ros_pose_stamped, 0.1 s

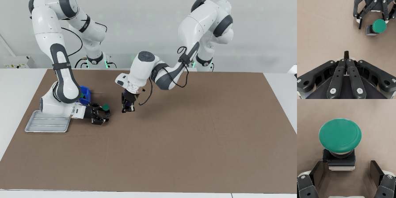R 509 -265 10, -26 71 -66, 93 36 2, 77. L 553 -141 126, 16 -34 -93, -92 -40 -1, 0. Camera 1034 -24 881, -60 1 -80, 0 100 1
right_pose: {position: {x: 0.5094, y: -0.2651, z: 0.0101}, orientation: {x: -0.510, y: -0.754, z: -0.242, w: 0.335}}
right_gripper: {position: 0.0773}
left_pose: {position: {x: 0.5533, y: -0.1413, z: 0.1256}, orientation: {x: 0.821, y: -0.538, z: 0.162, w: 0.100}}
left_gripper: {position: 0.0000}

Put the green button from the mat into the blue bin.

right_pose: {position: {x: 0.5008, y: -0.2639, z: 0.0427}, orientation: {x: -0.538, y: -0.794, z: -0.164, w: 0.230}}
right_gripper: {position: 0.0776}
left_pose: {position: {x: 0.5313, y: -0.1233, z: 0.1338}, orientation: {x: 0.812, y: -0.552, z: 0.155, w: 0.105}}
left_gripper: {position: 0.0001}
